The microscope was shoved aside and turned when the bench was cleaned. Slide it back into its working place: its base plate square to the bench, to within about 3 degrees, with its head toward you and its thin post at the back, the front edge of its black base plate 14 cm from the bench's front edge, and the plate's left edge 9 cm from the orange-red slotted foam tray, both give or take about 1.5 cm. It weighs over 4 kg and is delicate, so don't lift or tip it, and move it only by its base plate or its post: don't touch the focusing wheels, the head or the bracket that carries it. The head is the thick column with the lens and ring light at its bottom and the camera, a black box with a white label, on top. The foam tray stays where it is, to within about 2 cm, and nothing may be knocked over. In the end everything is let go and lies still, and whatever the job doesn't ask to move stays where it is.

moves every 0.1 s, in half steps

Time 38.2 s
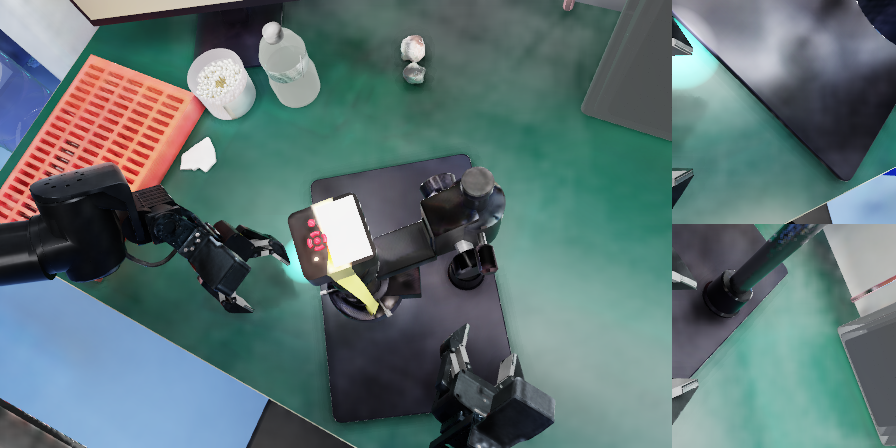C568 R514693275525555580580534451066e525635154 L436697300543587474437508422082e341615281

R497498524509484487500 L498504571491476505500
R496498527510482488500 L505504567491478505500
R498500526512482487500 L508506568489478505500
R498498526512484487500 L511504566489478505500
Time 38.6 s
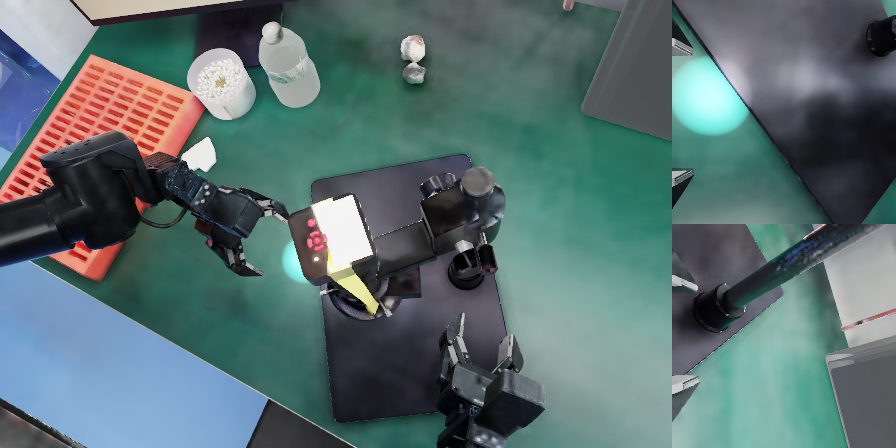C568 R513692279520548585588530463063e527635156 L437698312544586476449502414082e346618283

R497500524510484488500 L514506567489476505500
R496498527509484487500 L522506565489476505500
R498500526509484487500 L523506562490478503500
R495498525512482487494 L532508558490476503500
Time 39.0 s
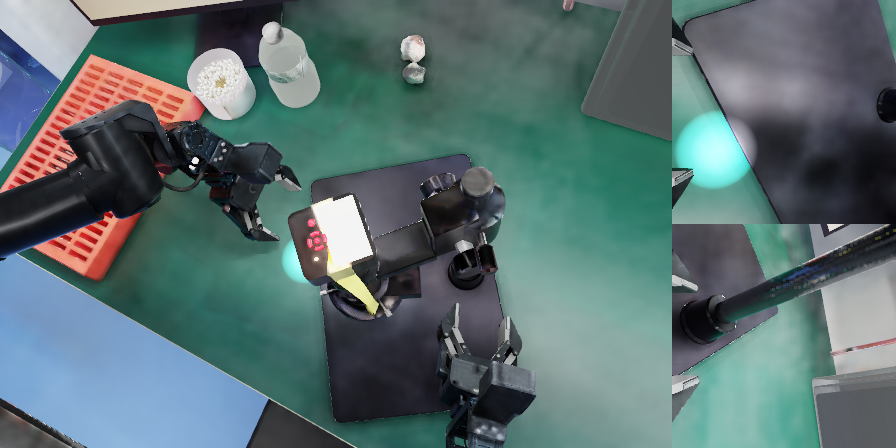C568 R512693284514541590594524475063e529636159 L442698326546586478464495407082e355623287

R498498526512480485494 L535512556488474506500
R498500521510484488500 L535508543488480504500
R499498521510486488500e497508513 L534510532488480504500e556522509
R496498518510484488500 L532514524488478504500e555522506
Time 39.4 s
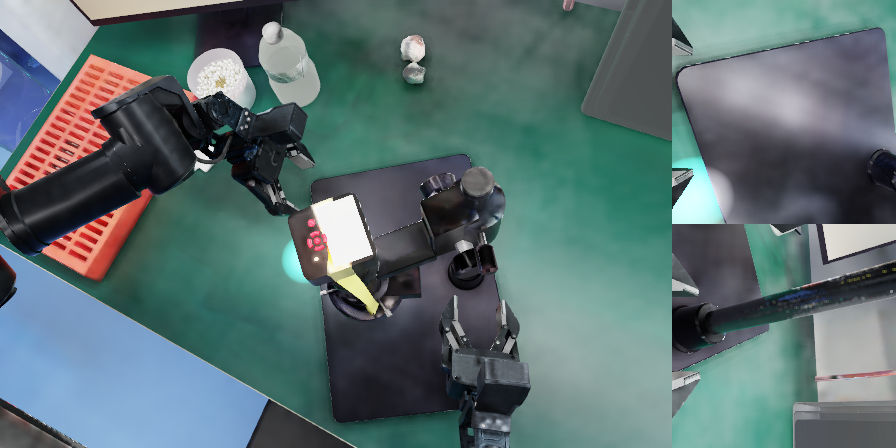C568 R512693289505532595598515490057e530637163 L450700337547586480482487402082e367627291

R497498517509486491500 L534512514490480503500
R497498513505492493500 L516508510493488504500
R498498510507490492500 L515508503492488502500
R496498509509488491500 L514512502490484503500
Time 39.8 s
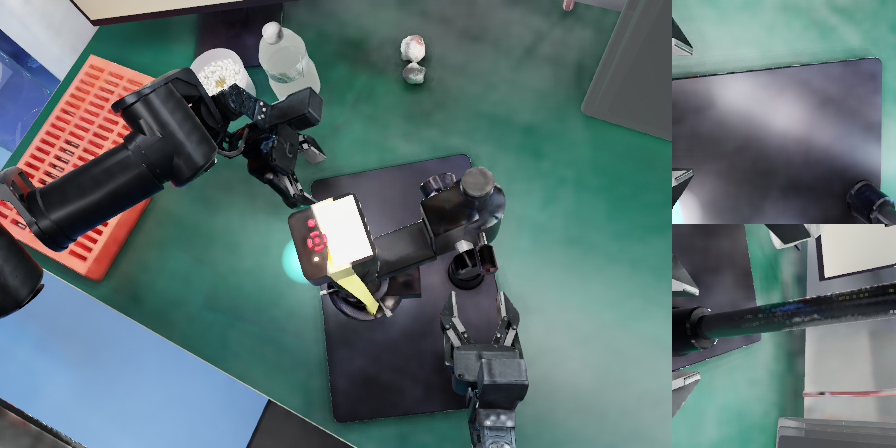C568 R512693291499527596600509499057e531638164 L455701340548586481494482402082e374629292

R497500508507490492500 L517510498490484503500
R495498507505490493500 L513508498492488502500
R496498506504492495500 L511508499494490501500
R496498506506492495500 L508510498493488504500
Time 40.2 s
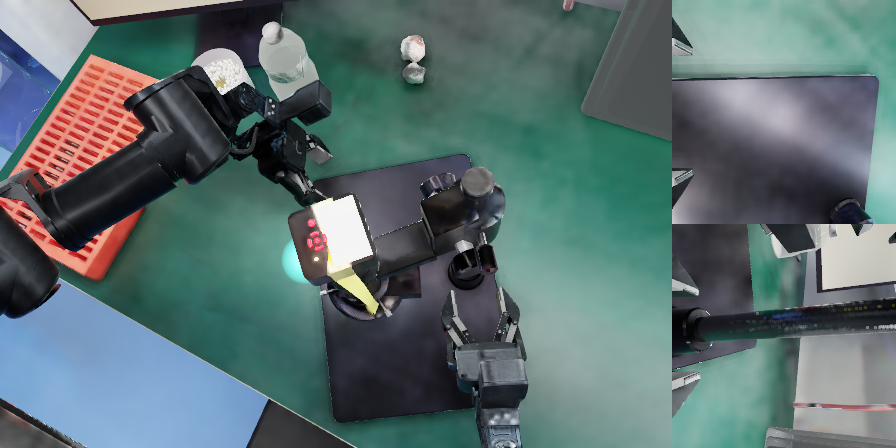C568 R511693292495524597600505504057e531638166 L457702341549585482502479402082e378630292

R496498506505490493500 L509508495493488504500
R496498506505490493500 L512508496492488502500
R498496505504494495500 L506508495494492501500
L501506493
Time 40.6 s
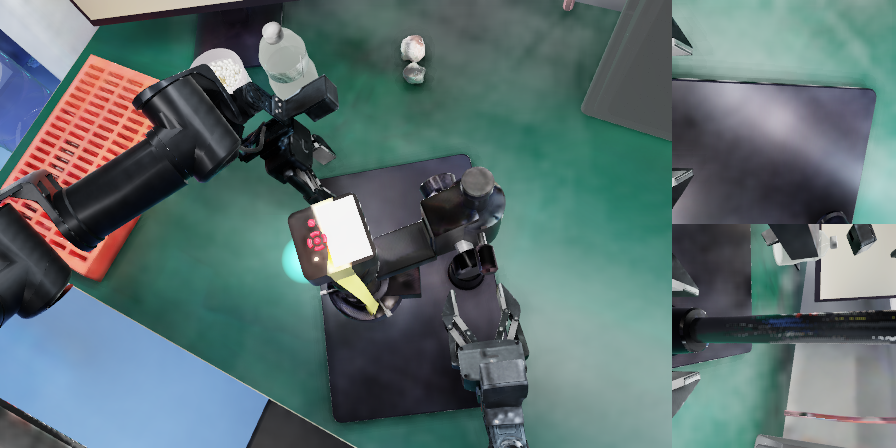C568 R511693292491521597600500509057e532639167 L460702341549585484510476403082e382631292

R496498502 L496506493
R496498502 L496506493
R496498502 L496506493
L495506491
L496506493
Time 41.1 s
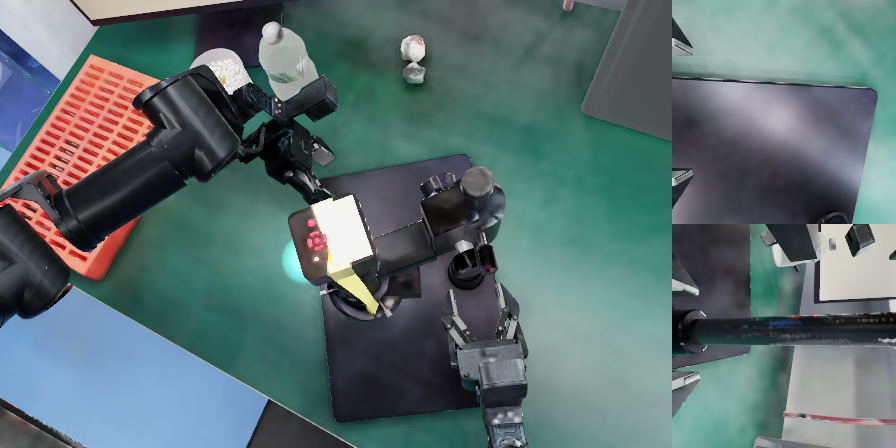C568 R511693293490521597599500510057e532639167 L460703341549585483510475404082e382631292

L498504496
hold
hold
hold
R497500508 L501504497
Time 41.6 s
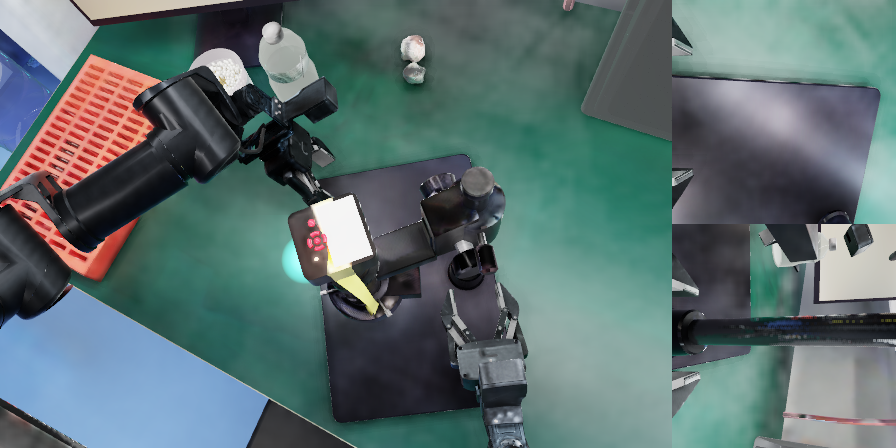C568 R511693293490521597599500510057e532639168 L459703340549585483510475404082e382631292

R497500517 L501506497
R499500532500500500492 L501512497
R497500542500500500492 L500516496
R497498547500500500490 L499518494
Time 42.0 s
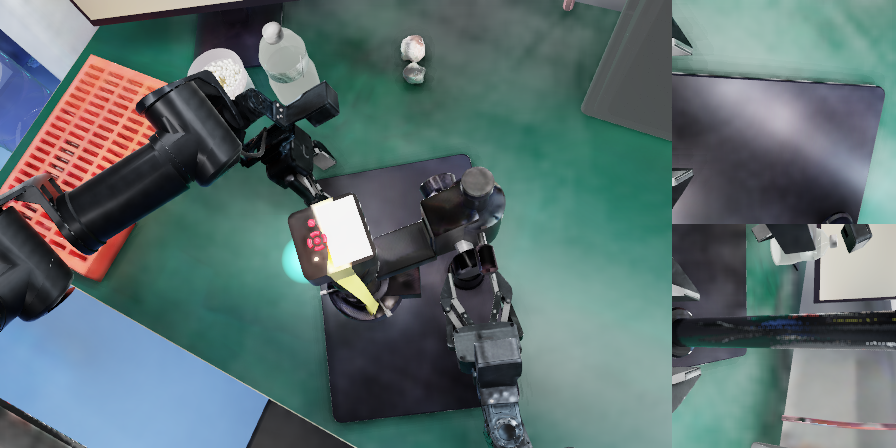C568 R510693299490522597599500510050e530641172 L459705339549585482510474404082e382632291

R497498547500500500494 L500516491
R502498539500500500493 L501512488
R504498534 L501506488
R508500520 L503502492
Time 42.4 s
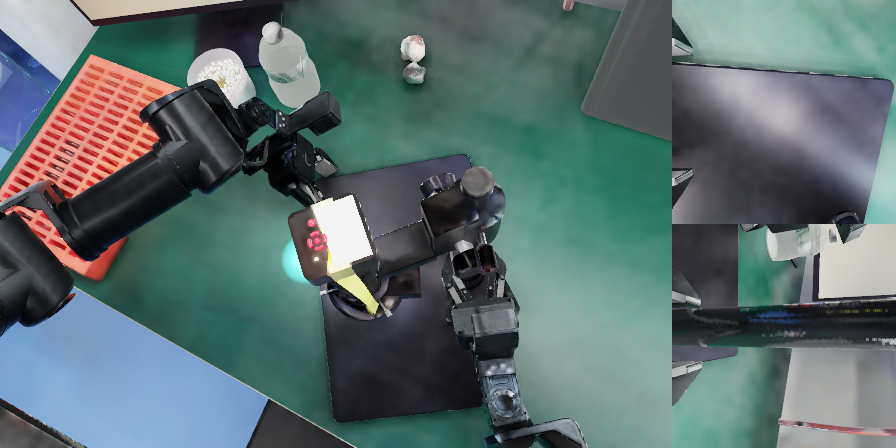C568 R510693306490522597599500511042e529643177 L460707337549585482510474404082e382633290

R508498512 L501500497
R512500505 L500500496
R515500503 L502500490
R521498502502504499500 L503502487497502499500
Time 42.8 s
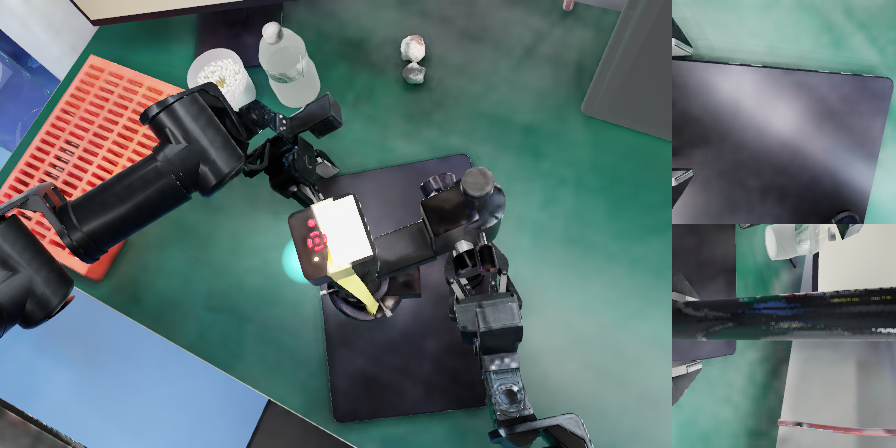C568 R511693307489521597599500511042e529643178 L460707337549586483510475404082e381633290

R527496504501506497500 L506504481495502498500
R534496505501508497500 L508504476495504498500
R541494506502508495500 L510506470493504499500
R547494508502506495500 L511506465493502499500
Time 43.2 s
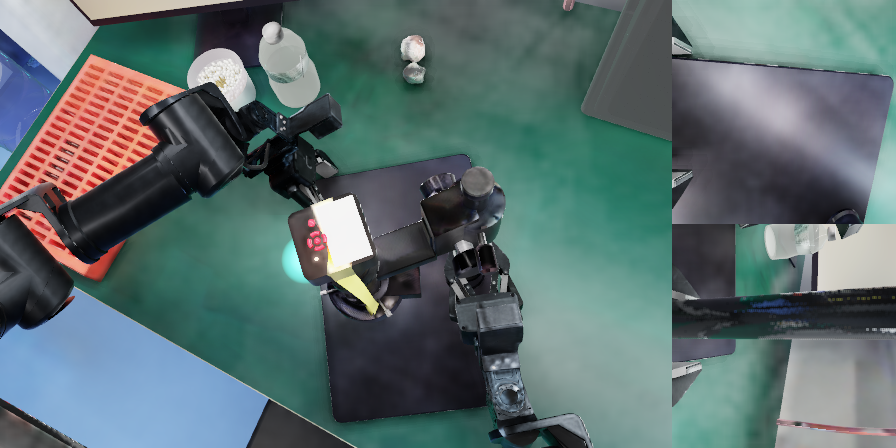C568 R511693307489521597599500512044e530643179 L460707336549586483510475404084e381633289

R549492508502506495500 L511506461492502497500
R553492507500506496500 L512506458492500497500
R553492507501504497507 L513504455490498498500
R554492508503502496500 L515504454490498498500
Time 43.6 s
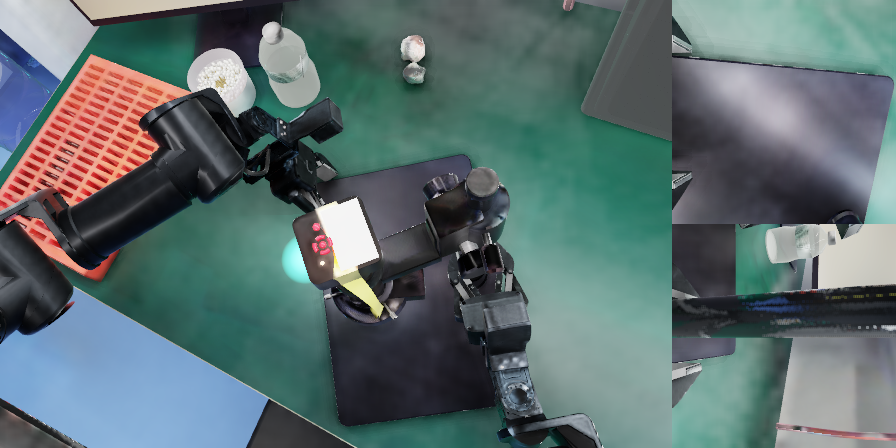C568 R513693307485521597599500515045e531643179 L460707335549586485513476404085e380635288

R554492508502504495500 L516506456492498497500
R554492508500504496500 L515504454491498496500
R556492509500504496500 L516504452489498497500
R556490509502504495500 L516504452490498498500
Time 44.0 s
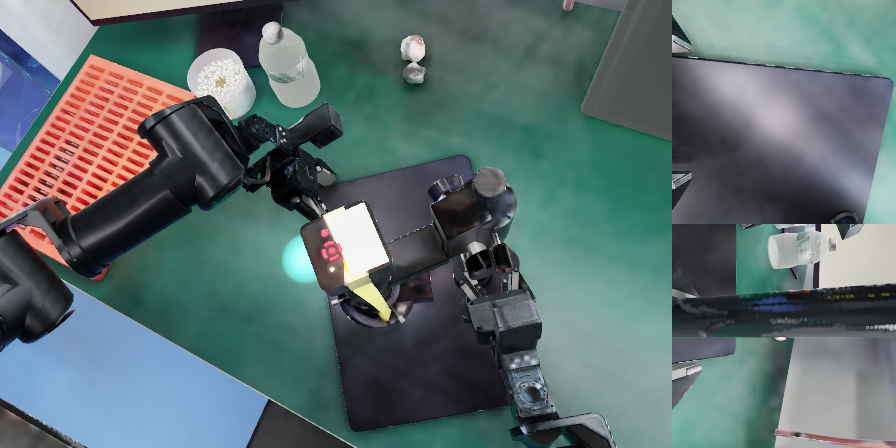C568 R514693307481521596598500519045e532642180 L461707333550586487518476405085e380636286

R556490509503502496500 L517504453492498497500
R557490511503502496500 L517504451491498496500
R557490511502504495500 L518504452491498496500
R558490513502504495500 L518504452489498497500
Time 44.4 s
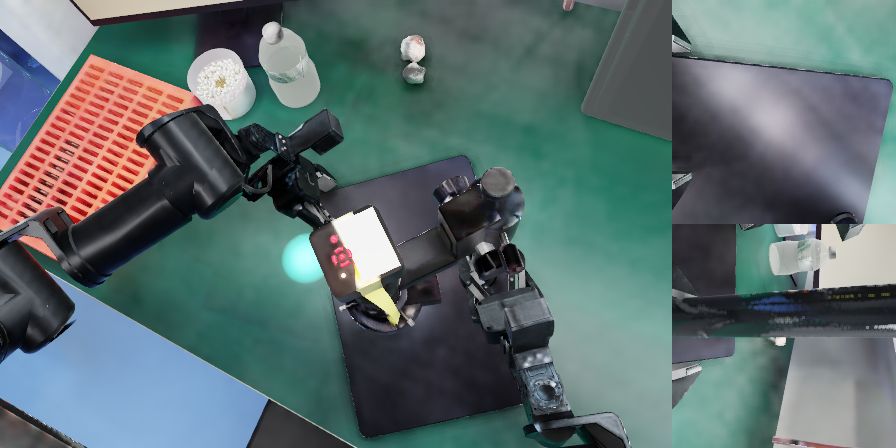C568 R515693308477521595597500524046e534641181 L461707331550586490522476405085e379638283

R560490512502504495500 L519504450489498497500
R560488512500504496500 L520504447489498497500
R563488513501502497500 L522504446489498497500
R500500500500500500500 L500500500500500500500
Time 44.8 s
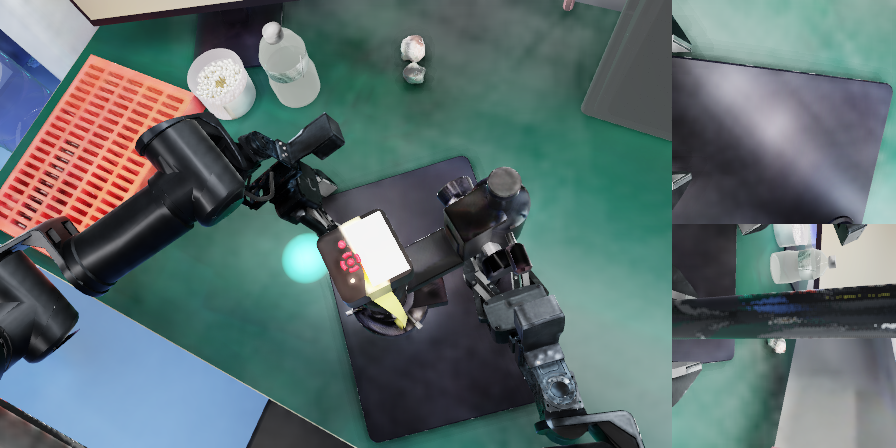C568 R516693308472521594596500529044e535641182 L462707329551586492526476407086e380640281

R500500500500500500500 L500500500500500500500
hold
R510498502 L502500495
R506498499 L502500495
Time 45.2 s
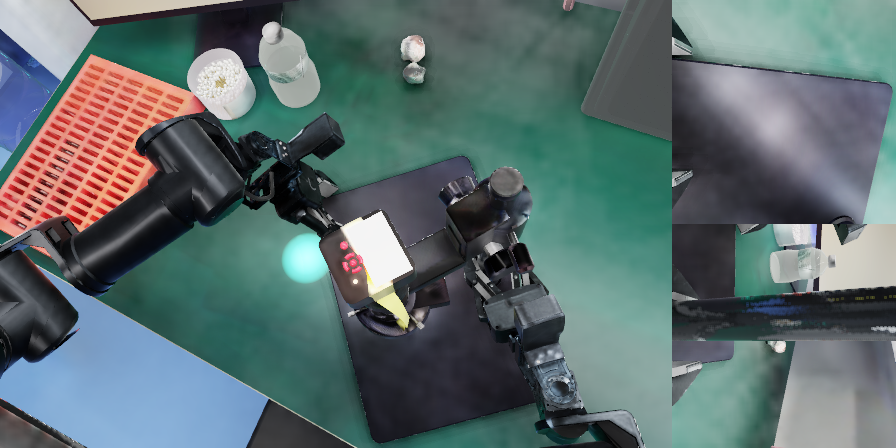C568 R516693308472521594596500529042e535641182 L462707329551586493527477407083e380640281

R504500500500500500514 L502500495
R504500500 L502500495
R504500500500502500495 L502500495
R503500501500502500488 L502500495
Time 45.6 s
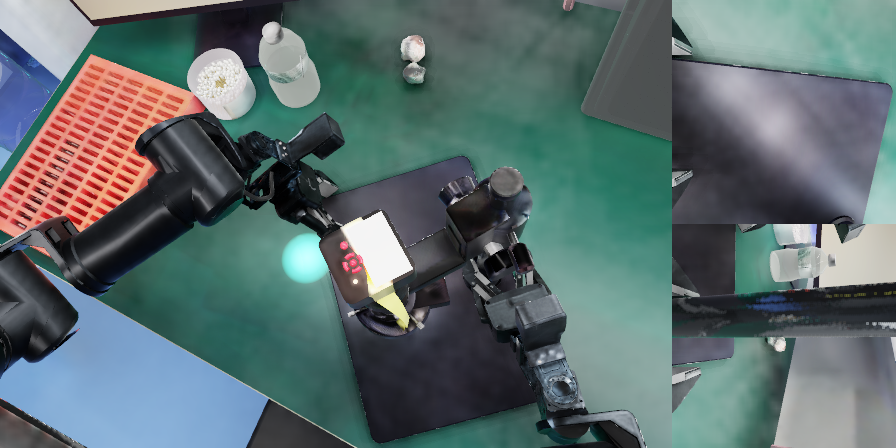C568 R517693308472521594596500529048e535641182 L462707329551586493527477407083e380640281

R502500499500500500491 L502500495
L503502496
L503502496
L502500495
L503500496
R510500502499508498500 L502502490495504498500
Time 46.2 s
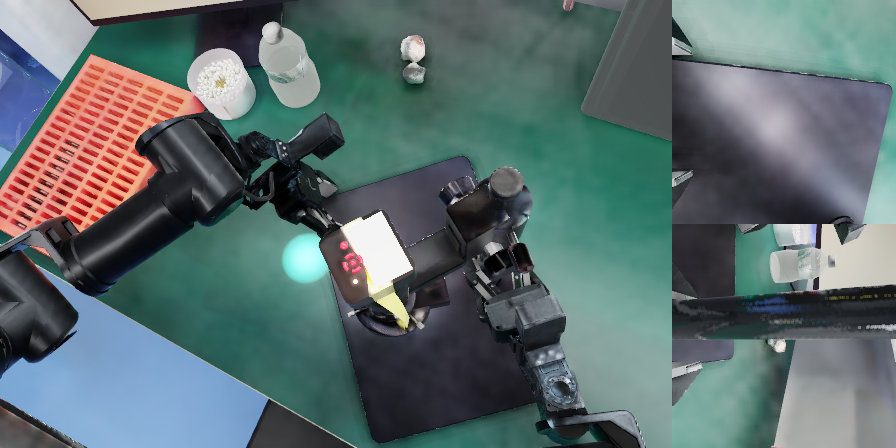C568 R516693308472521594596500529043e535641182 L462707329551586493527477407083e380640281

R517500503501514497500 L501504484492508497500
R522498504501510497500 L504504478492508497500
R528496506501508497500 L508506471492506497500
R533494508501508497500 L510506468492506497500
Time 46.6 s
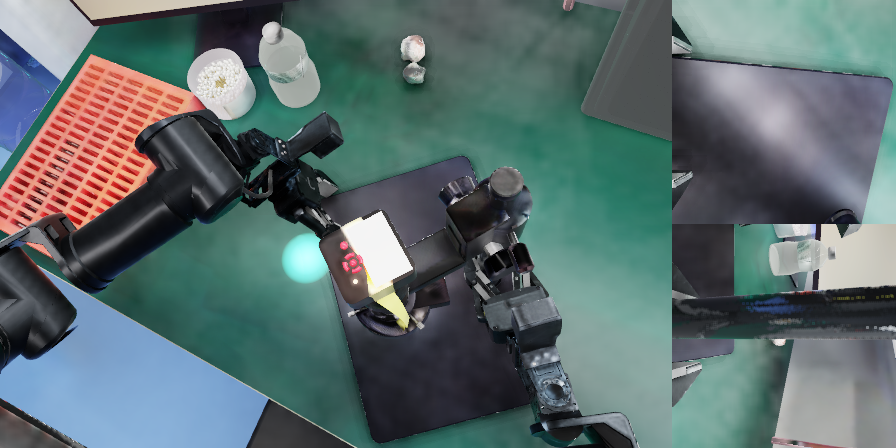C568 R517693308476521595597500525044e534641181 L462707328551585490524474406084e379639282

R536494509501508497500 L514508461492506497500
R540494509501506497500 L514508457492504497500
R543492509503506496500 L515506454491504496500
R544492511502504495500 L517506453489502497500
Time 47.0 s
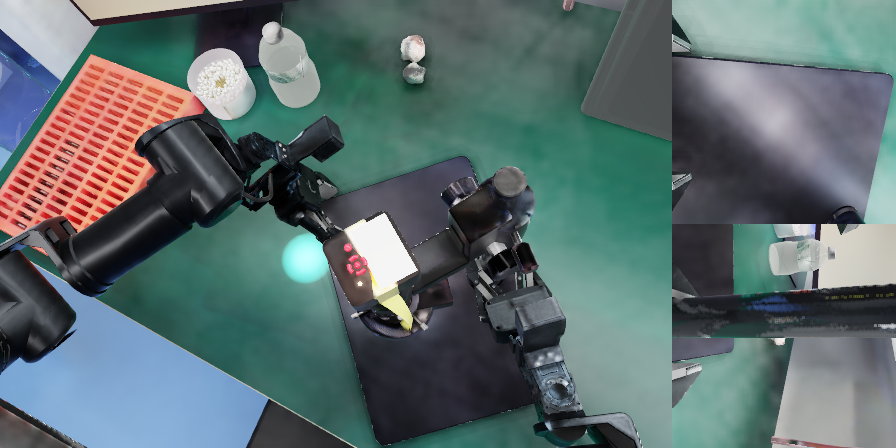C568 R518693308475520595597500526045e535641181 L462707327552585490524475406086e379640281

R542492512500502496507 L517506453490500498500
R544492511501502497500 L517506451490498498500
R544492511501502497500 L517504451491498496500
R541490510503500496500 L518504452491498496500
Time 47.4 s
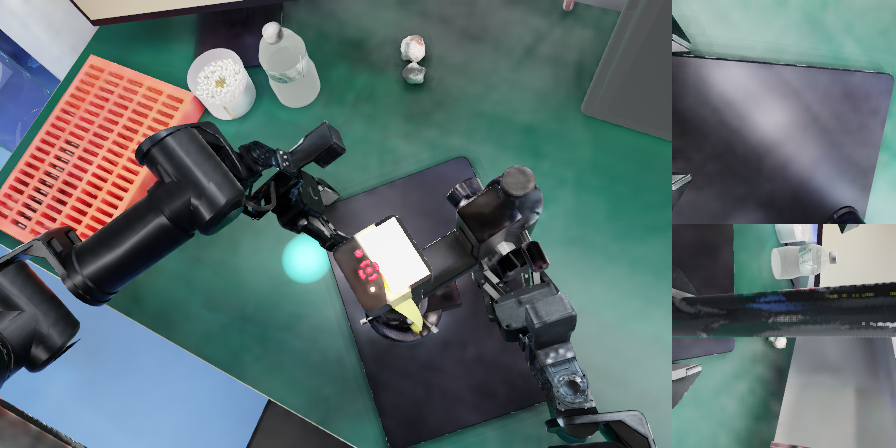C568 R519693308471521593595500530046e536640183 L463707325552585493529474408086e379642278

R541490510 L517504453489498497500
R541490510501502497500 L517504453492498497500
R539490511501500497500 L517504455492498497500
R540490513503500496500 L517502455491500496500
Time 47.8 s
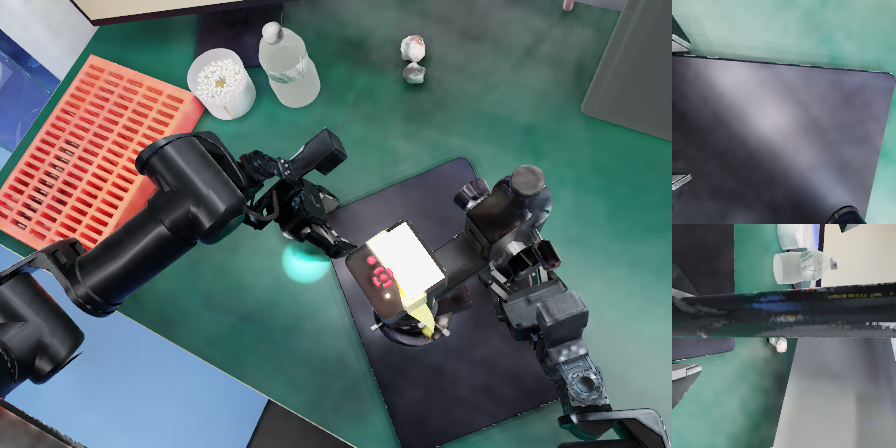C568 R521693308467521592594499534046e537640184 L464708322552585494533474409086e380644275

R539488514503500496500 L518502457491498496500
R539488514503500496500 L518502457492498497500
R539488514503500496500 L518502457492498497500
R539488514502502499500 L518502457492498497500
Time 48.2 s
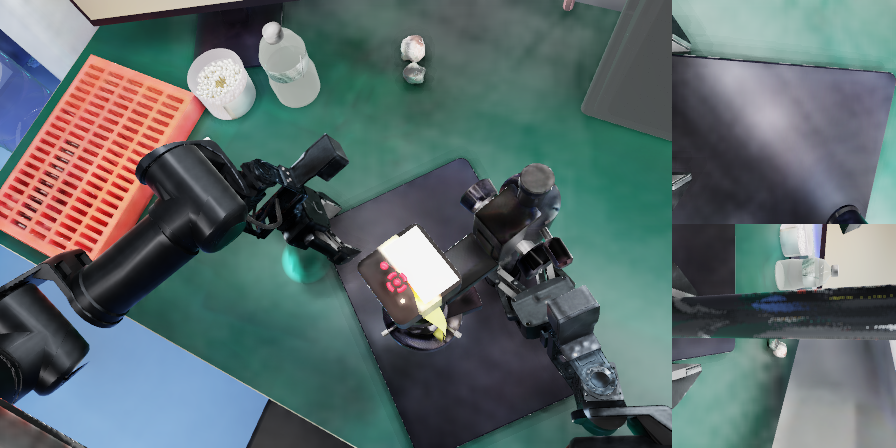C568 R523693308462521590592499539046e538640186 L465707319552585496537474411086e381645272

R539488514502502499500 L518502457493498495500
R500500500500500500500 L500500500500500500500
R500500500500500500500 L500500500500500500500
R492500497 L497500508
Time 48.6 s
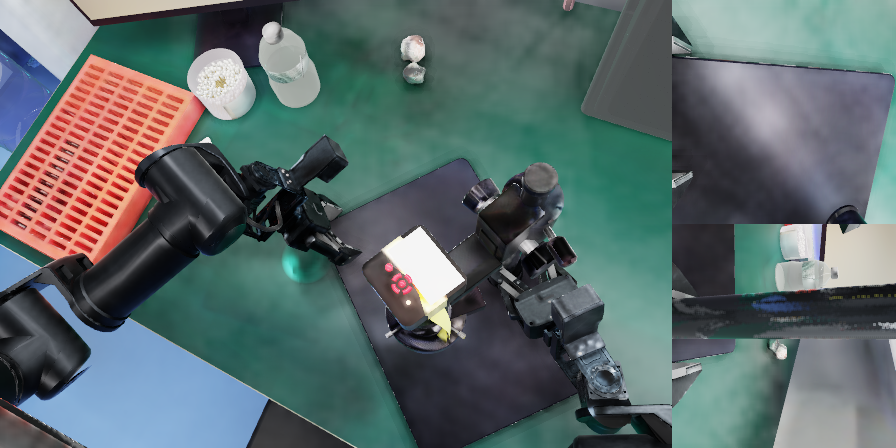C568 R523693308461521590592500540044e538639186 L465707319553585497538474411084e381646271

R493500499 L496502506
R496500500 L498502505
R496500500 L498500505
R496500500 L498500505
R501498502 L500502500
R507496501 L503502496
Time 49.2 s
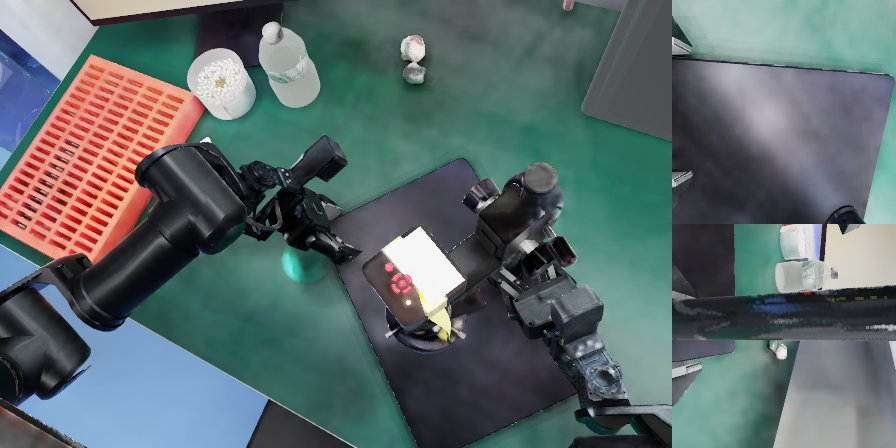C568 R523693308461521590592500540043e538639186 L465707319553585497538473411083e381646271

R513494504502502499500 L506502490498500501500
R519492506 L510502484497502499500
R522492509504504498500 L512502480
R525490510504506498500 L514502475494502496500
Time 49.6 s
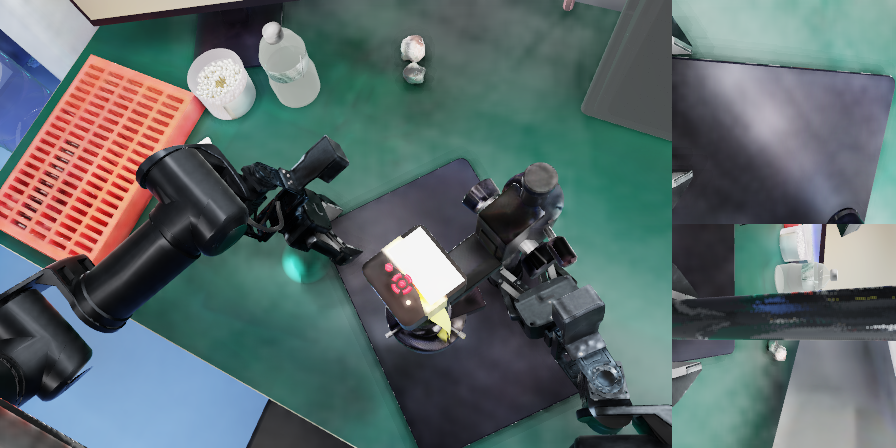C568 R523693308460521589591499541044e538639186 L465708319552585498539474411084e382646270

R528490510 L515500472494502496500
R531490511501504497500 L518500469494502496500
R533490512501502497500 L518500466494500496500
R538490512503500496500 L521500462494498496500
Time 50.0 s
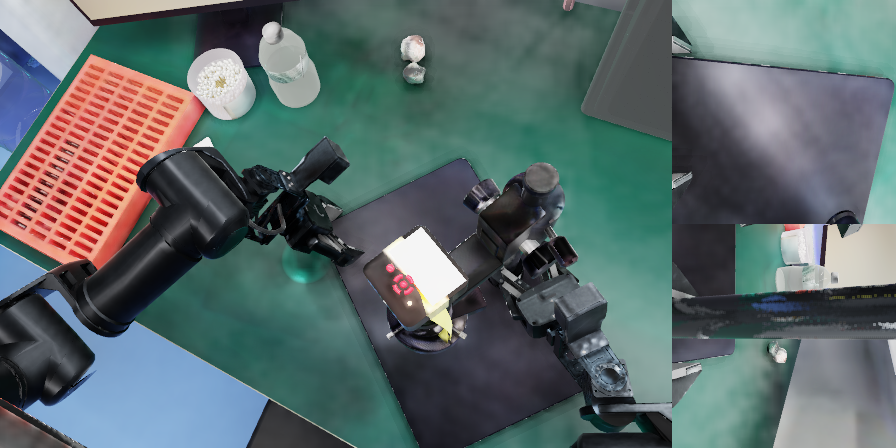C568 R524693308458521588590499543045e538639187 L466708319552585500541475412085e383647269

R539488514504500498500 L522500460494498496500e503506487
R537488515502500499500 L522500460494498496500e502504490
R534488514 L519498463493500495500
R534488514504502498500 L519498463493500495500
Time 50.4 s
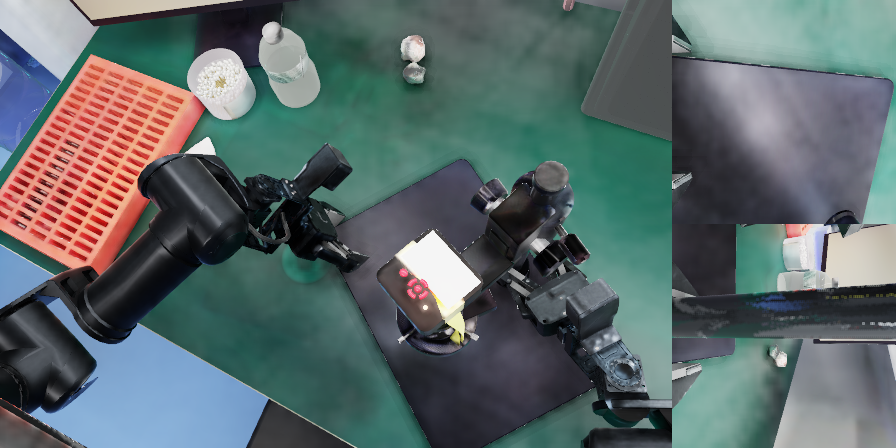C568 R525693309454521586588499547045e539639189 L467708316553585502544475414085e383648267

R530490514 L518500469494502496500
R527490513502506499500 L513500473494504496500
R515494508 L506500486495502498500
R506498504500504500500 L501500493497500499500
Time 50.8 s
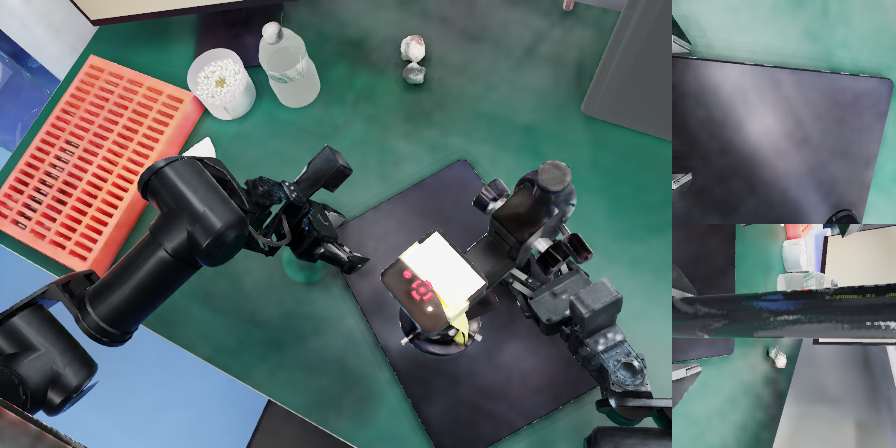C568 R526693309454521586588499547046e539639190 L467708316553585502545474414085e383648266

R504498503 L500500496e490494512
R498498501 L497500499498500501500e489492514
R495500498500500500500 L496502502
R491500496 L495502503
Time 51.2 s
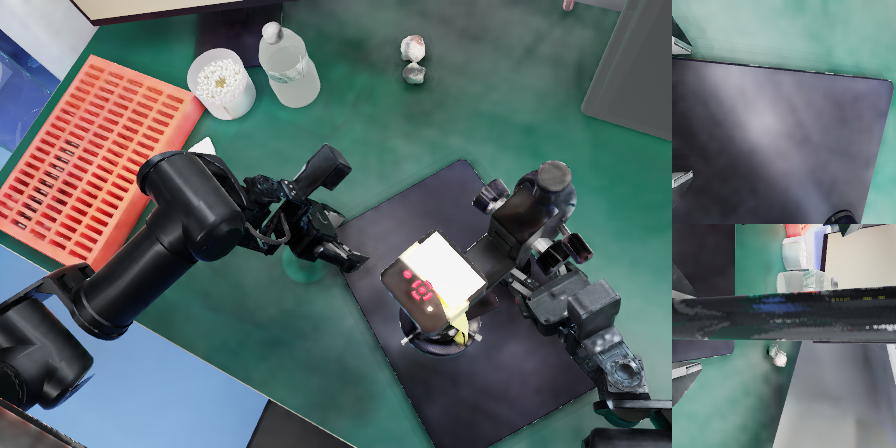C568 R525693309455521587589499546043e539639189 L467707316553585502545473415083e382647268

R488502495 L494502505501500502500
R486502494499506503500 L496502505
R483502493499512503500 L496502505
R482502491498508501500 L496502505
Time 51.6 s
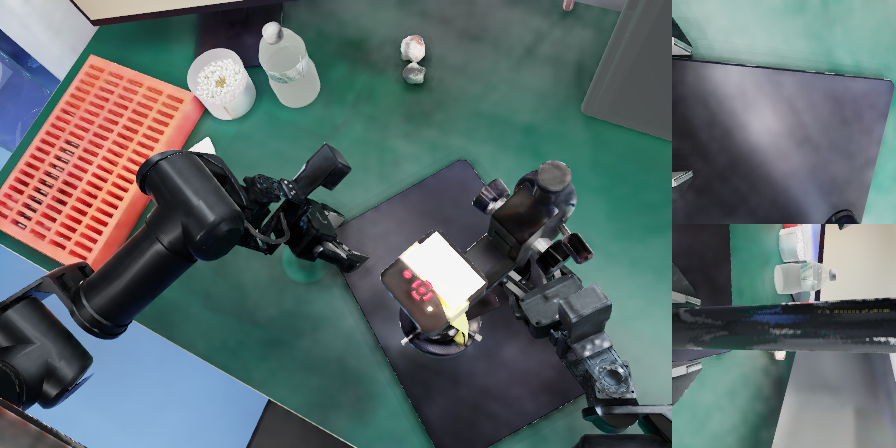C568 R524693308460521589591500541042e538639187 L467707316553585501545473415083e382647268

R487504493 L496502505e491494509
R494502496 L496502505e491494509
R496502497 L496502505
R496502497 L497500504
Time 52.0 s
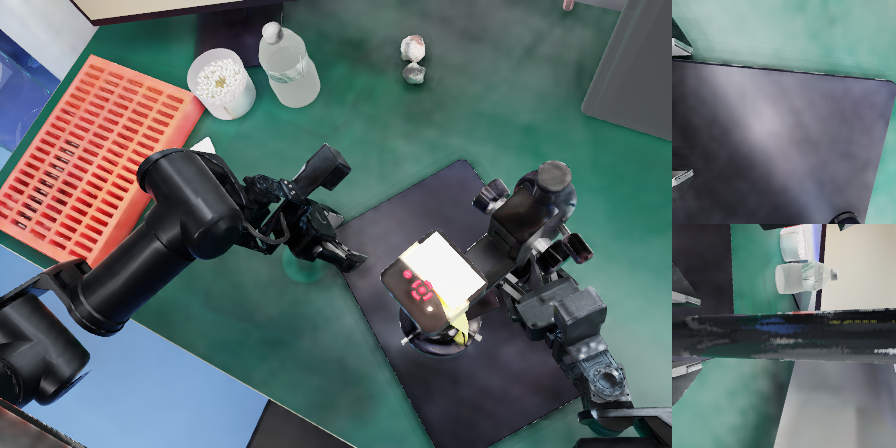C568 R523693308461521589591500540042e538639186 L467708316552585501545474415082e381646269

R495502498
R496500500
hold
hold
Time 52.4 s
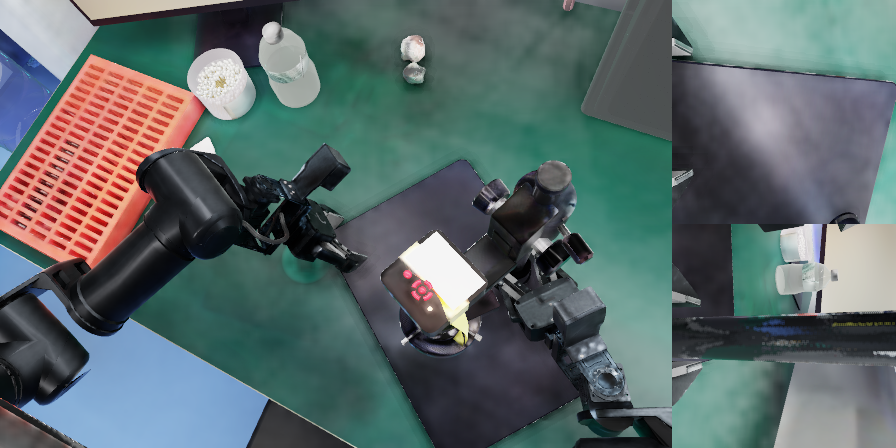C568 R523693308460521589591500541042e538639186 L466708316552585502545474415082e381646269

hold
hold
R494500496500502500500 L501498502
R488500495 L499498503500504500500
R487502493 L501500497
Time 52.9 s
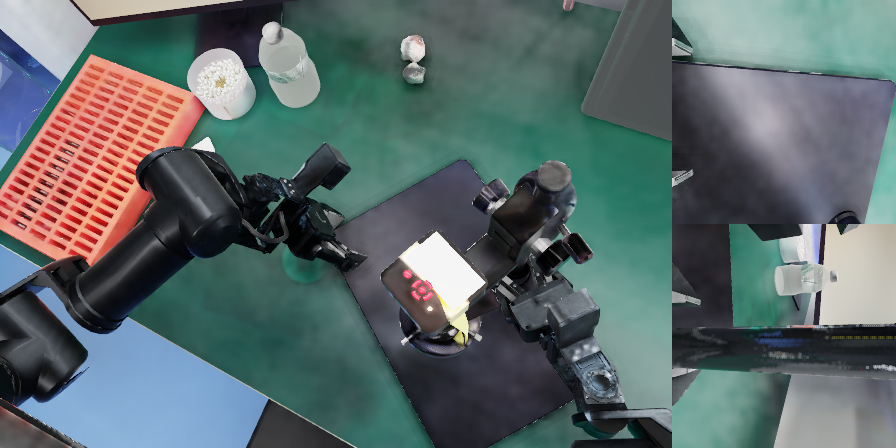C568 R522693307461521590592500540042e538639185 L466708317552585501544474414082e380646270

R488504495 L504500494
R483504493 L510500484496502497500
R478506491499496503500 L513500478495504496500
R472506490499494503500 L514500475495504496500e496498505
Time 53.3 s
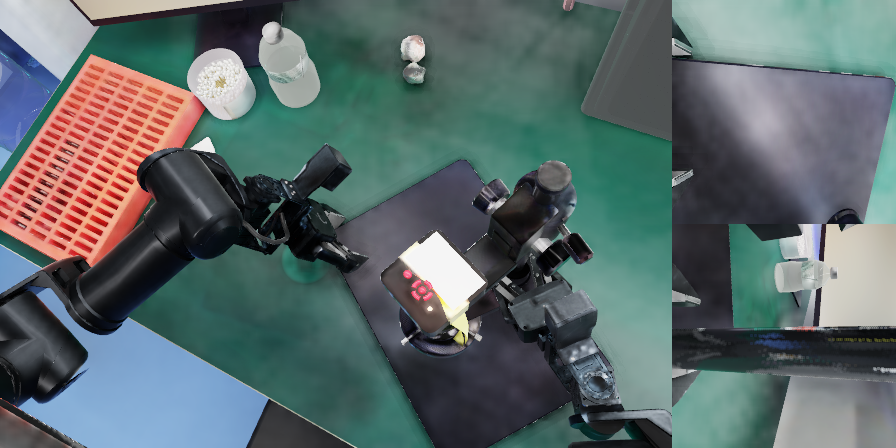C568 R522693307463521590592500538043e538639184 L467708316553585501544474414082e380646270

R468506490500492504500 L516500469494506496500e496496505
R464506487500492504500 L515500463492504497500
R462508483499490503500 L514500457491502496500
R460508482499486503500 L508500451493500495500
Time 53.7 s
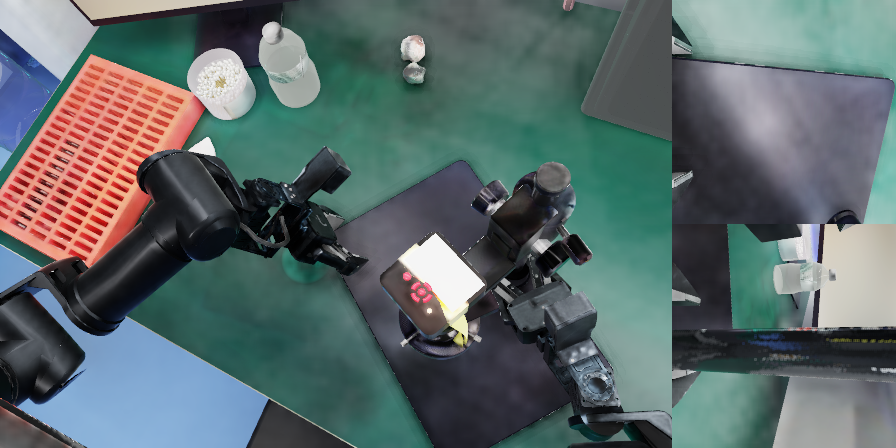C568 R521693307461520590592500539045e538639184 L467708315552585503546475415084e379646269

R458508479499484503500 L505500444491500496500
R457508477499484503500 L504498437491498496500
R459508476498484501500 L503498436491496496500
R459508476498484501500 L504498433490496494500e482508464
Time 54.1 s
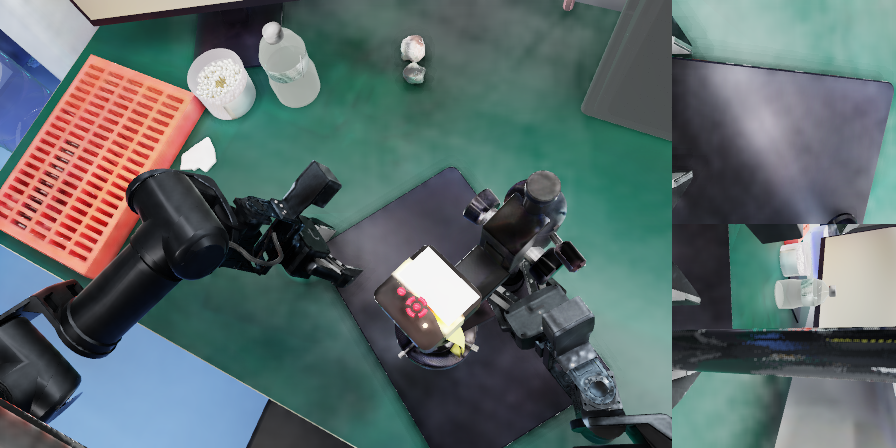C568 R519693305456520588590500544045e538639184 L464708311552585506550476417084e378648263

R461508477496482502500 L506498432490496494500e481506467
R461508477497482504500 L506498432490498494500
R463508476499484503500 L507498429490498494500
R465508475499484503500 L509498426490496494500
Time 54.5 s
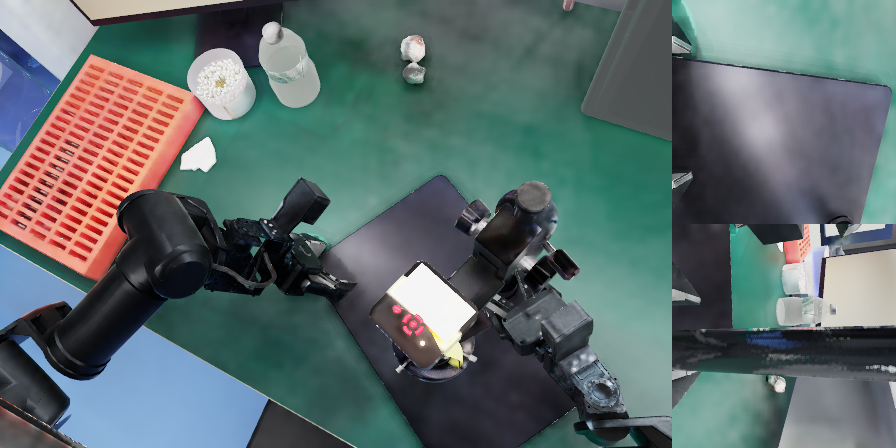C568 R515693302449520584585500552045e539638184 L461708305551585511557476421085e374650255

R465508475498484501500 L509498426490496494500
R467508474498484501500 L511498425489498492500e484502461
R468508476498484501500 L514498426489498492500e483500466
R467508474498484501500 L513498424490498494500
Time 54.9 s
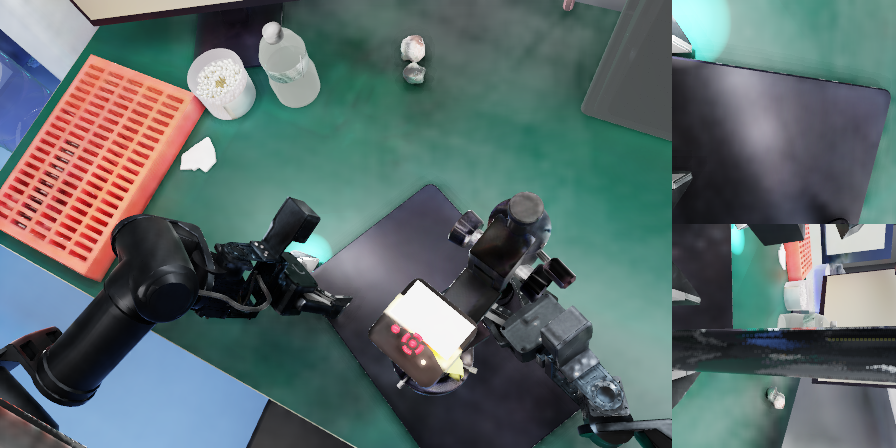C568 R513693299443520580581500558045e540638184 L459708299550585515563476426085e371650247

R467508474498484501500 L514496423490498494500
R468508473498484501500 L516496422487498493500
R469508475498484501500 L517496424488498490500e484496463
R470508473498484501500 L517494424489498492500e478494466
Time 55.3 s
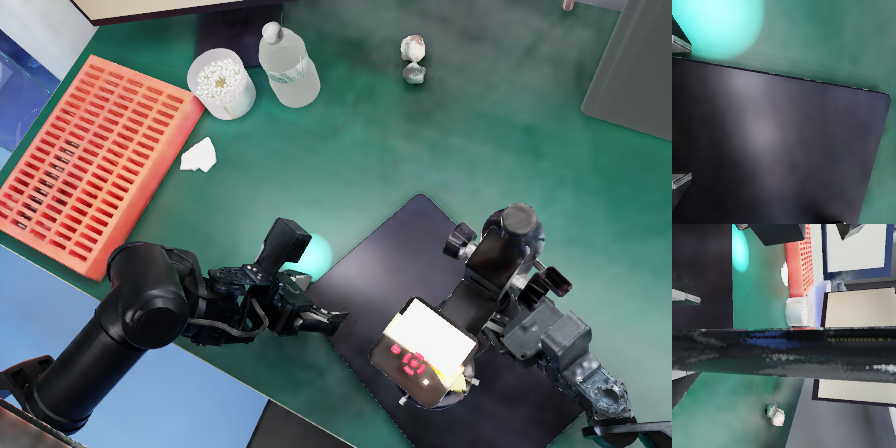C568 R511693296438521575577500564045e541637184 L457708293549585519568476431085e369650239

R470508473498486501500 L518496421489500492500
R472508472498486501500 L521496422489498492500
R472508472498484501500 L520496420489498492500
R472508472496484502500 L522494419489498492500e484490461
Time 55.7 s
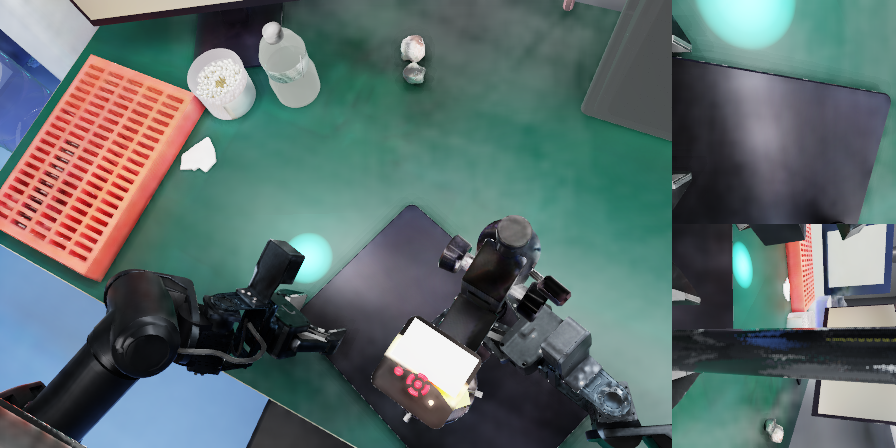C568 R509693293433521571573500569045e541637184 L455708286547585523573476436086e367649232

R472508472496484502500 L523494421489498492500e483490466
R473508473499484503500 L524494420489500492500
R472508472499484503500 L524494420488498490500
R500500500500500500500 L500500500500500500500
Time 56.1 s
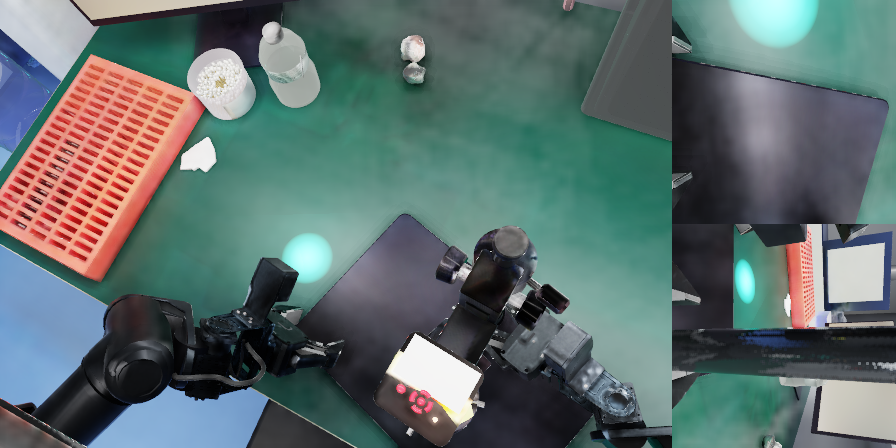C568 R508693290429521567568500573045e542636184 L454708282546585526577477440084e364647227

R500500500500500500500 L500500500500500500500
R502500508 L508498498
R501500506 L506500499
R501500506 L504500503
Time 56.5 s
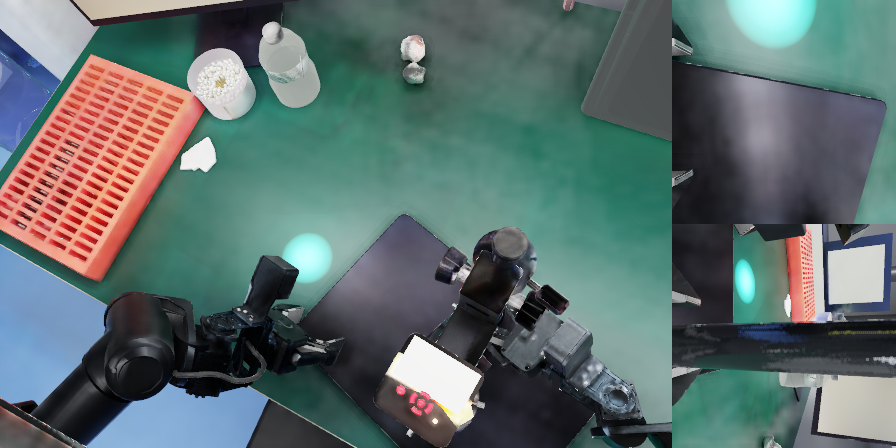C568 R508693291428521566568500573042e542637185 L455707283546585526577477440082e364648227

hold
hold
hold
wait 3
R520500494500512500500 L496490500497514499500
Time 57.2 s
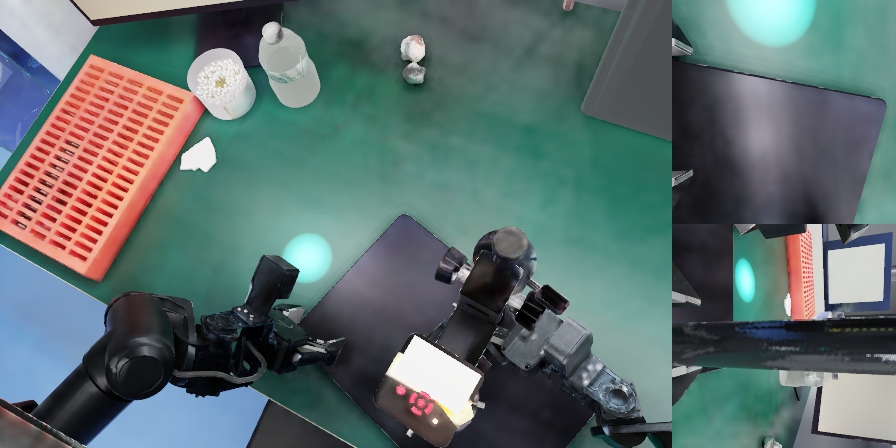C568 R509693291429520568569500572042e542636184 L455707282547585524575476439082e364648228

R540498491500524500500 L492482502493526499500
R549500464500516500515 L493482508497518499500
R549498446500502500515 L497486515
R548502449499500498510 L498492505
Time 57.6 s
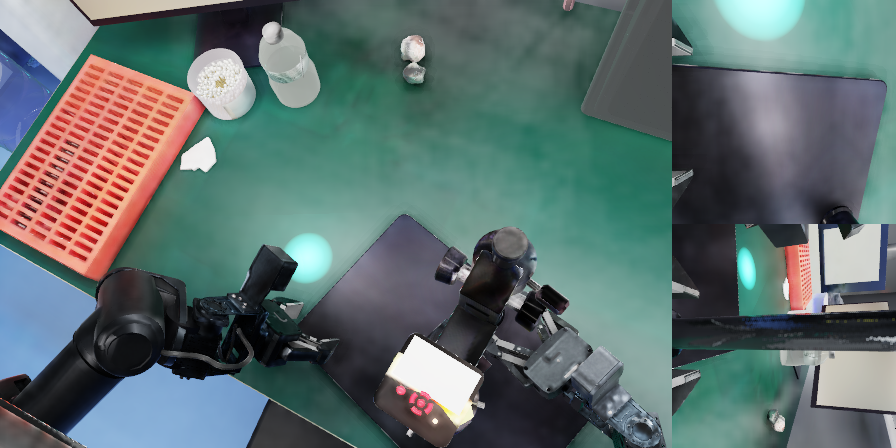C568 R516692286435519573575500567055e543634179 L454705283550585517569474432082e363648234

R543500458493508499505 L497484513505500493514e474488515
R534498458487514500500 L498476519509500487500e456480516
R529496456483520502500 L501476520512502485496
R526498455479526504500 L511474521515504481490
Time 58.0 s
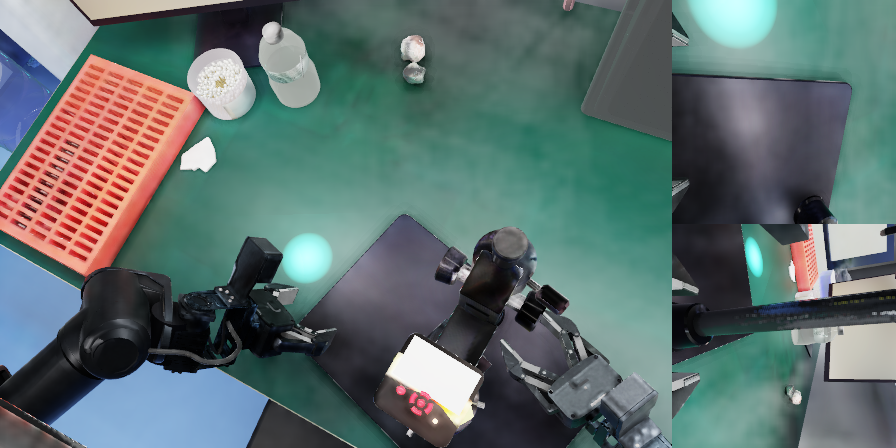C568 R525692279443524578581506558059e548627170 L455700287557579522566472431092e356645236

R522500451478526505505 L525476523515504481492
R518498448478524505500 L534480523515502481500
R516500447477526503506 L546486519516502478500
R513500446477526503500 L550494515515502481500
